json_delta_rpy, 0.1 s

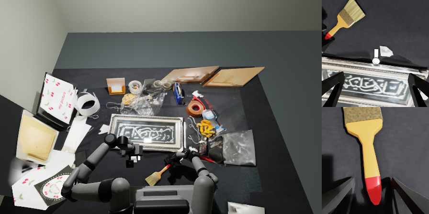R 359 -61 14, -34 58 -74, 87 49 -1, 53. L 355 166 275, -3 -4 -100, -2 100 -4, 89. Camera -85 10 1462, 56 -2 -83, -3 -100 1

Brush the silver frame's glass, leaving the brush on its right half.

{"right": {"grip": 0.57}, "left": {"grip": 0.96}}
